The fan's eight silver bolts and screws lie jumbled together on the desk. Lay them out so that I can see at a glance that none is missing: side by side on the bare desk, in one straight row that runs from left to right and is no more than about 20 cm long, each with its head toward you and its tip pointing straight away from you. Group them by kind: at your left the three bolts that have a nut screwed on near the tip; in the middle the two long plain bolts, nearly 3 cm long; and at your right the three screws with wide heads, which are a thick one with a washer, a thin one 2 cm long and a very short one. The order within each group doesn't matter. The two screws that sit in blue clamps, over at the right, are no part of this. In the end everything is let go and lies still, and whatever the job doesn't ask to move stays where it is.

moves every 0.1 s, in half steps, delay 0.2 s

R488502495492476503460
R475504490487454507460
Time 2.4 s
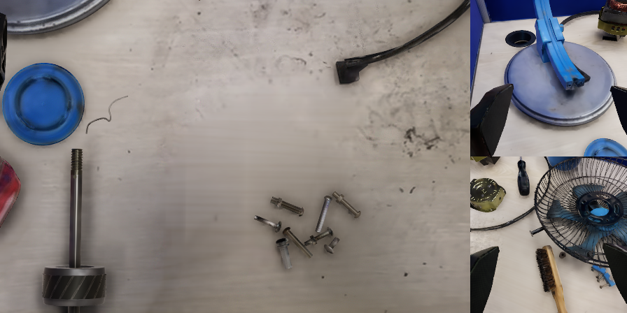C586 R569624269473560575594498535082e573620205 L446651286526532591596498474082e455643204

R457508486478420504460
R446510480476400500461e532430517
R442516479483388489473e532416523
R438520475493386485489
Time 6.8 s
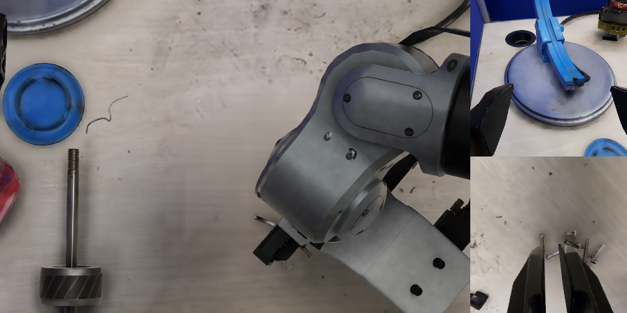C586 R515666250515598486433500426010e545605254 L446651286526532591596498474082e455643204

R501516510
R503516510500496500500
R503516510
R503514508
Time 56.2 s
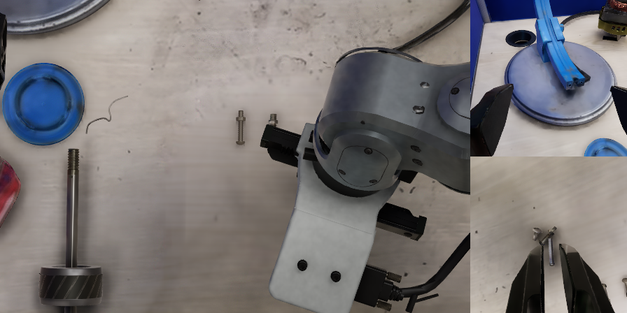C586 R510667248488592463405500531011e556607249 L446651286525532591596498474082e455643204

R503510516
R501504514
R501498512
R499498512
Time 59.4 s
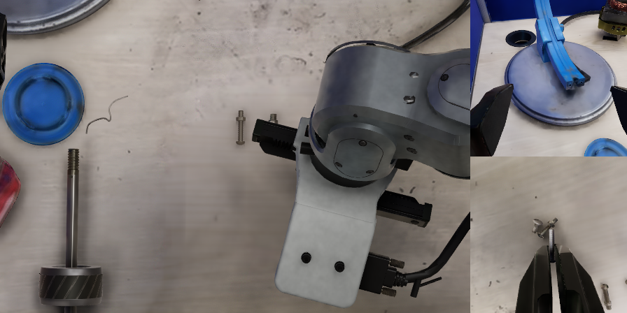C586 R510669250490593464404500528003e554608249 L446651286525532591597498474082e455643204

R498494502
R498494502
R498496502
hold
hold
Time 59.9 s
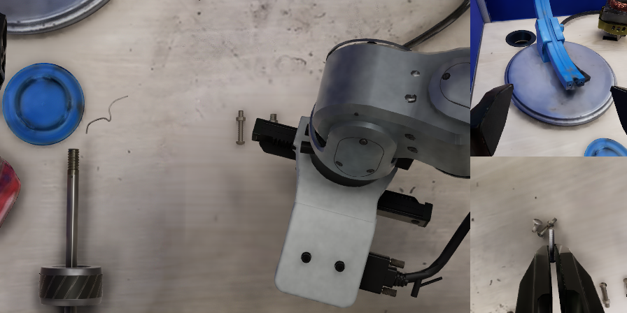C586 R510668250490593464404500528003e555607249 L446651286525532591597498474082e455643204

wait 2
R500494504500518500497
R501488508500538500497
R501486510500564500497
R499488512500578500497
R499490514500588500497
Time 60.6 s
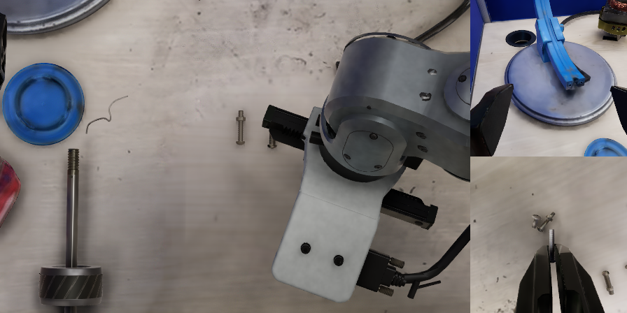C586 R511667251485593466409501541003e557606248 L446651286525532591597498474082e455643204

R499492516500590500497
R501496516500590500497
R502498518502590500497
R504500520500590504497
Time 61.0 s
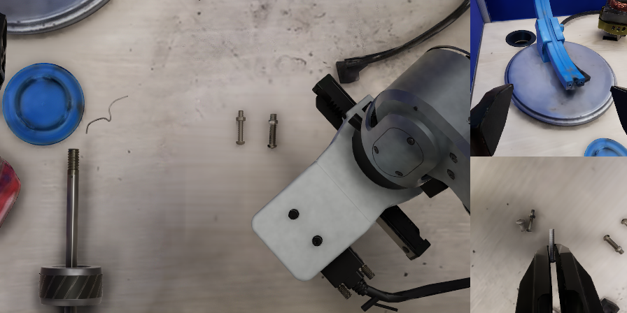C586 R511665253470593477441501581003e563607244 L446651286525532591597498474082e455643204

R506500522499590508497
R508498521498590518497e517560440
R506496524496590528497e514568423
R505490530500590528497
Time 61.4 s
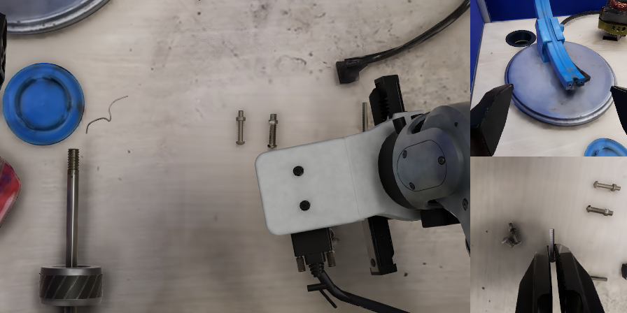C586 R511666255459591495491502600003e566612238 L446651286525532591597498474082e455643204

R505486538504590524497
R505490530501590514497
R512494525497590506497
R516498521492590499497
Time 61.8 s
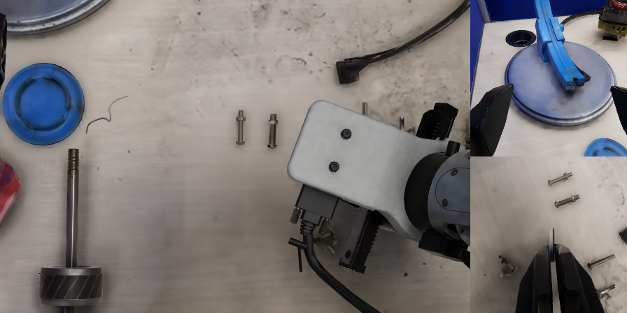C586 R510665259448583522550509586003e563626224 L446651286525532591597498474082e455643204

R521504514488588495497
R510508503481584488497
R502510500476584482497
R504516500474576476497e465506519
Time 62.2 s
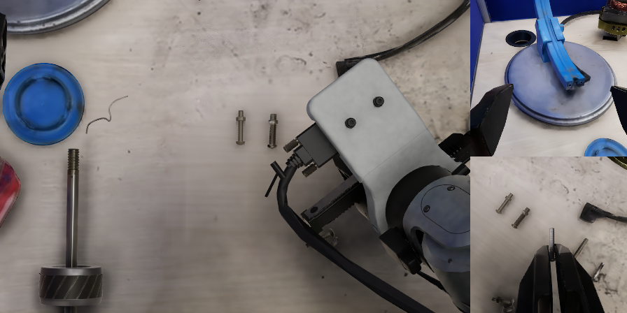C586 R512664265465583543584508554003e553635221 L446651286525532591597498474082e455643204

R504522496472568476497e524476546
R499524490479546484497
R497528484481534492497
R488534479486516499497
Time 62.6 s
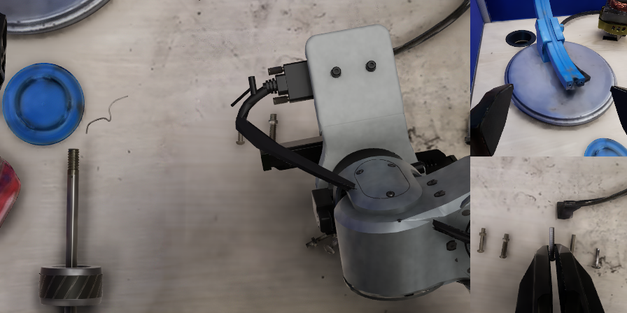C586 R514665269498590543600499507003e548635225 L446651286525532591597498474082e455643204

R497532486494506497497
R497528490
R499524492
R497516492
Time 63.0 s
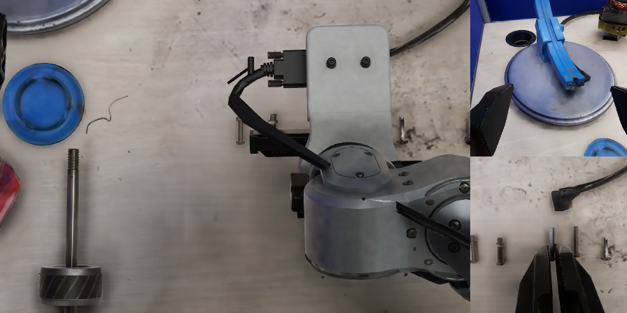C586 R513669267500593537600500499003e550633228 L446651286525532591597498474082e455643204

R497510490
R497508490500498498514
R495506490498496500510
R495506490500496500506
